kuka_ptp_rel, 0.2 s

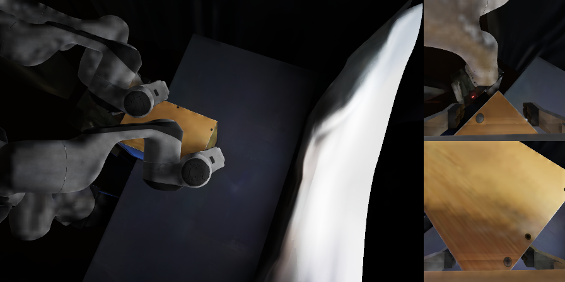R joints 29 -3 0 -136 18 128 -73, 399 13 248, -17 19 -97, 70 71 2, 78. L joints 5 -64 -43 -170 -22 87 -96, 141 169 254, -34 33 -88, 70 71 0, 78. Camera 532 -144 1301, -9 24 -97, 94 35 0

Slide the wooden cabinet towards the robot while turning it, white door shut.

R: PTP_REL {A1 -1.15, A2 0.53, A3 -1.36, A4 0.86, A5 -0.54, A6 -0.89, A7 -2.04}
L: PTP_REL {A1 -0.76, A2 -3.13, A3 1.87, A4 -1.87, A5 1.37, A6 -1.55, A7 1.43}
L: GRIP(77.8)
